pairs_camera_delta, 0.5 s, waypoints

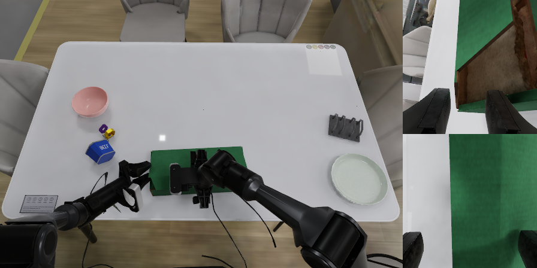R -16 141 810, -26 31 92, -6 -95 31, 80. L -165 114 850, 66 -40 63, 1 85 53, 27. Camera 896, 1 -49 -87

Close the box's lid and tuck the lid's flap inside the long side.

R: position x=+0 y=-4 z=-7 rotation rx=+0.7 ry=-0.1 rz=-0.2 grip=-1 | L: position x=+17 y=-16 z=+8 rotation rx=+1.6 ry=+0.5 rz=+0.4 grip=-15
